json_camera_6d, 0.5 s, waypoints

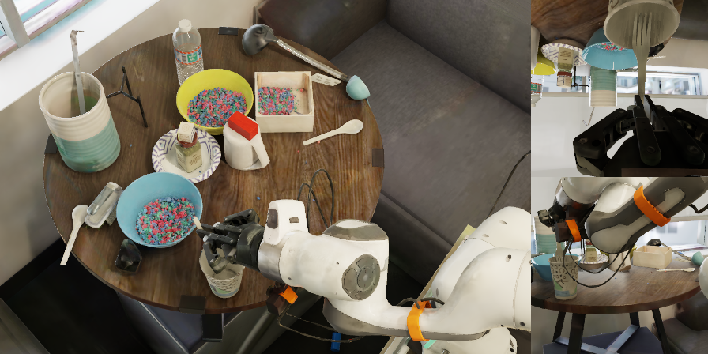R -106 98 1223, -72 -14 68, -56 70 -45, 9. Camera 1284, 1 -54 -84
{"arm": {"position": [-0.106, 0.098, 1.223], "rotation": [0.413, 0.700, 0.583, -0.557, 0.701, -0.447], "gripper": 0.009}}

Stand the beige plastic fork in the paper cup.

{"arm": {"position": [-0.102, 0.131, 1.281], "rotation": [0.396, 0.706, 0.588, -0.561, 0.692, -0.453], "gripper": 0.000}}
